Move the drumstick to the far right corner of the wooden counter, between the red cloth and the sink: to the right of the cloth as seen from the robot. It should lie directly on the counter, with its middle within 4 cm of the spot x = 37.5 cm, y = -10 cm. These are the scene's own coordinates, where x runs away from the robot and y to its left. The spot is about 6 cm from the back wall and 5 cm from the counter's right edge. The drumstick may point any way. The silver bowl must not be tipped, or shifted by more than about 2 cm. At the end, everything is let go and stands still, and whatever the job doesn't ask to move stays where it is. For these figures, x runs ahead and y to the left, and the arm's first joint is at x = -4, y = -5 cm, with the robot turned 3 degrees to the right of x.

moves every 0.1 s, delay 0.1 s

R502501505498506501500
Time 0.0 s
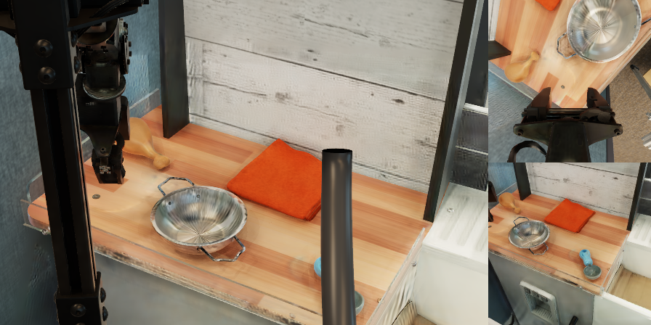C534 R469613414493596528500529404049

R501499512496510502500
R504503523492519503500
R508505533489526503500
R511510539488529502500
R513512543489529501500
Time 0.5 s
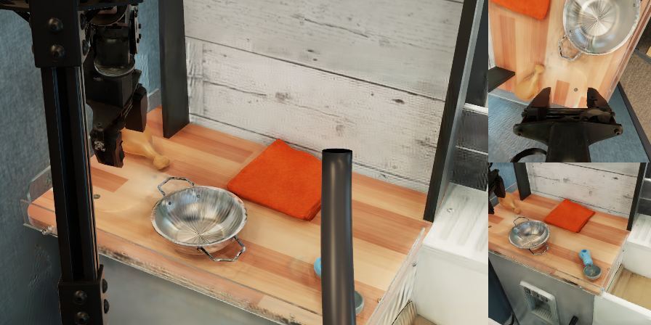C534 R471614423495598517465514407049

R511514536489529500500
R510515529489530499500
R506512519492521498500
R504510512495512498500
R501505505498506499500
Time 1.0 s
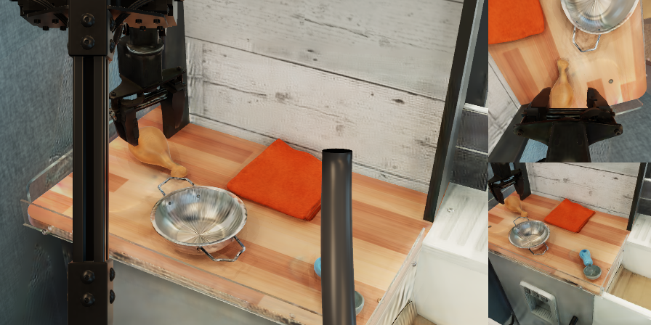C534 R476620438498600500425499434049

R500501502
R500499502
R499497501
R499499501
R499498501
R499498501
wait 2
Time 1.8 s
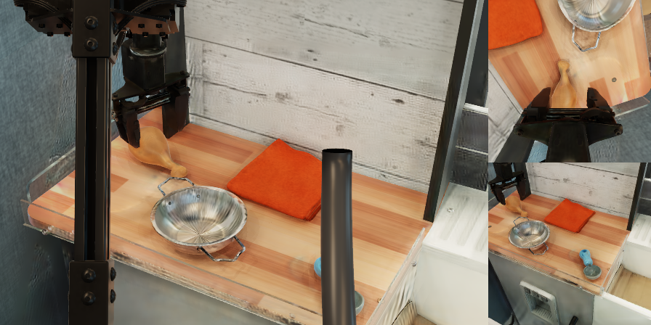C534 R476621438499600498422498437049

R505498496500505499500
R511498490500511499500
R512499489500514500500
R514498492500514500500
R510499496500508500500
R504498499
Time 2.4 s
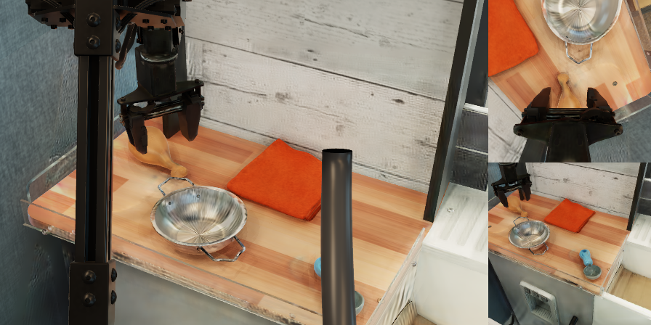C534 R480621435500600497413498451049

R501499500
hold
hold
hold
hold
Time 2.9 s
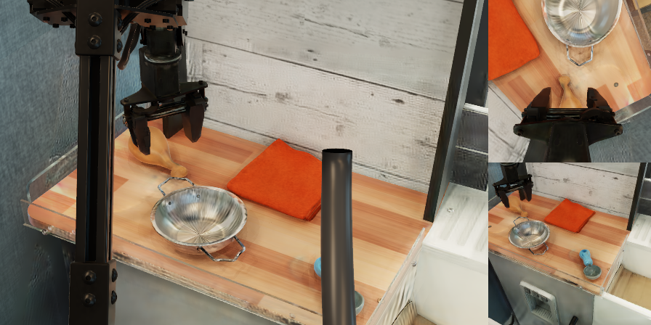C534 R481621434500600497412498452049

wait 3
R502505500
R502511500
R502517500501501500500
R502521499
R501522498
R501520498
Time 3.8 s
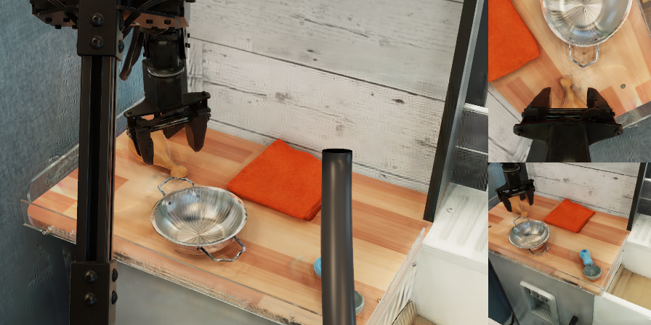C534 R481625435500600500412500453049

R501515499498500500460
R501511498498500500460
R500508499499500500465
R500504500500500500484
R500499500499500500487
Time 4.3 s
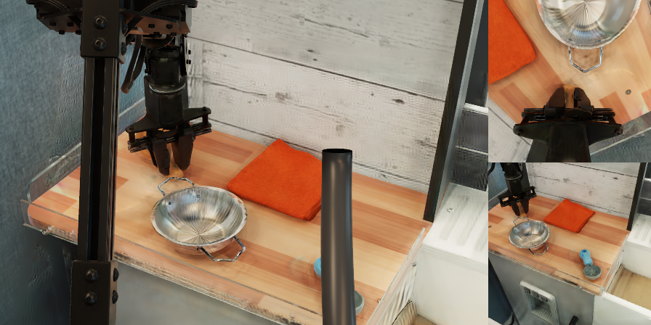C534 R481629435500600500412500453013

R499493501499500500488
R500484502499500500488
R500477501
R500473503
R500472503
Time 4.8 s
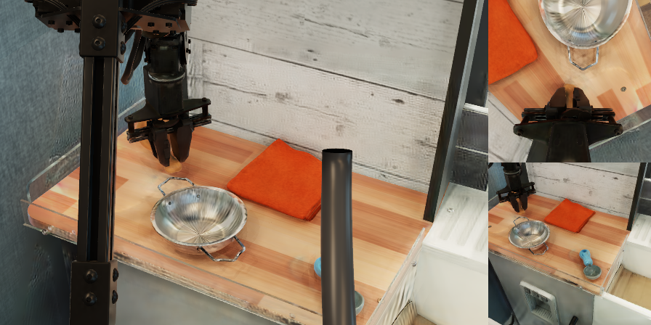C534 R481625435500600497411499454011

R500483502
R500492501
hold
hold
hold
R508497496500504500490
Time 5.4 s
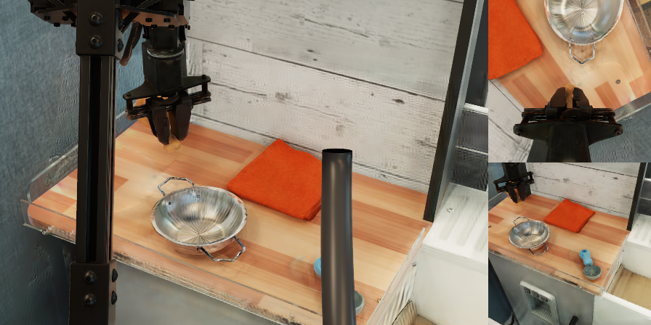C534 R481619435500600498411499453011

R517496493500508500490
R536494486501514500490
R551495478500519500490
R561496474500521501490
R563497474501522500490
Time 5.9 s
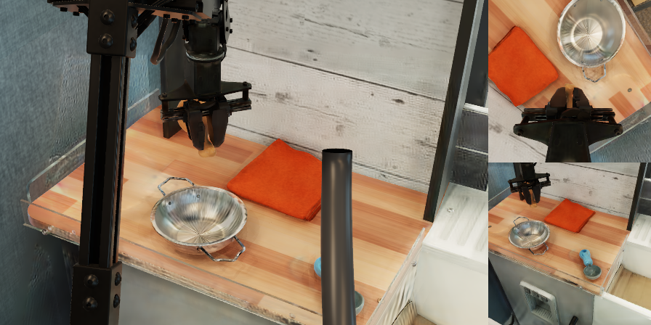C534 R495617428499600497404499472011

R563500473500522500490
R564502472500522500490
R562506473501522500490
R559509473500522501490
R549516476500517501490
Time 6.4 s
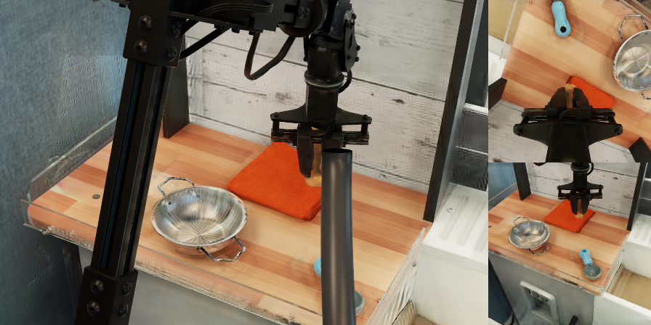C534 R524617415499600499400499507010

R540522481500512500490
R523529488499506501490
R510531493
R502524497
R499519497
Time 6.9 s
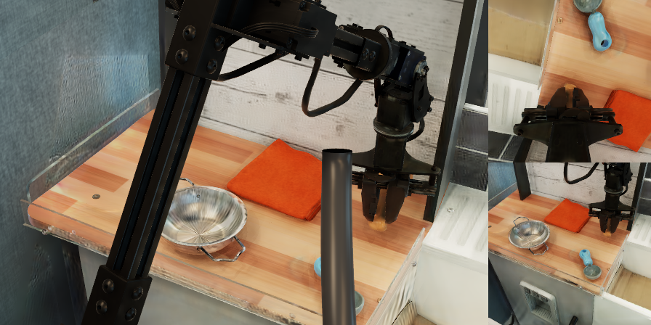C534 R538627409500600500403500523010

R500510499499499500526
R499507499499499500526
R499506499499499501520
R498506499
R499504499
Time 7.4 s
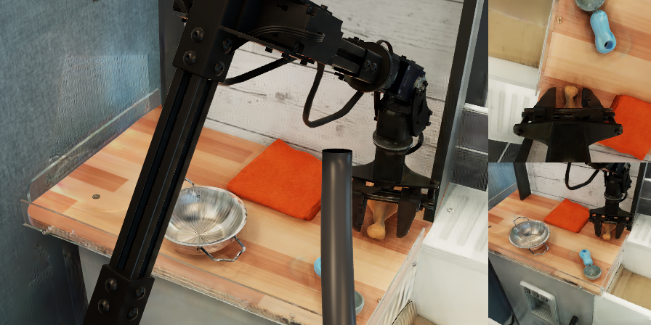C534 R538630409499600499403499523035

R499504499
R499503499
R499502500
hold
hold
